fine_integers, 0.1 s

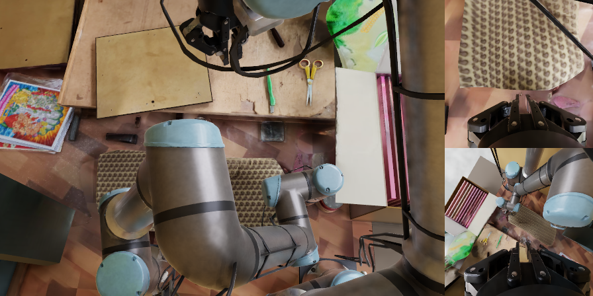R 368 31 574, -1 0 -100, -52 85 0, 18. L 262 -184 -78, -1 8 -100, 100 2 0, 18. Camera 80 3 976, 31 7 -95, 8 -100 -4
36826,3137,57361,8479,-30198,-15,1792,26186,-18363,-7812,-21545,-22027,-822,1839

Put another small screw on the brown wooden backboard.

36830,3142,57354,8468,-30199,-14,1783,26045,-18366,-8839,-21544,-22025,-828,1809
